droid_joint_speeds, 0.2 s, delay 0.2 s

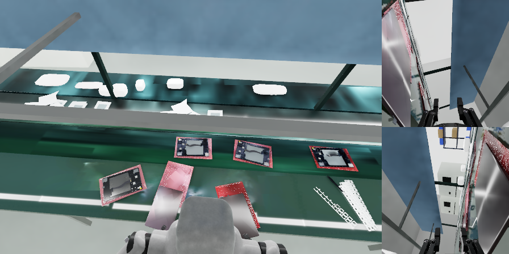R joints -64 43 -13 -91 100 -2 79, 107 -250 70, 83 54 15, 17 2 -99, 34. L joints 63 39 19 -96 -103 -16 -79, 113 204 76, 87 -44 24, -27 0 96, 32. Camera -61 48 1188, 63 4 -77, 7 -100 1

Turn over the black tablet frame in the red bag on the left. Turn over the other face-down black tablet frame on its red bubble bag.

[0.03, -0.30, -0.06, -0.09, 0.08, -0.17, -0.40, 0.54, 0.00, -0.14, 0.00, -0.19, -0.10, -0.01, 0.54, 0.54]
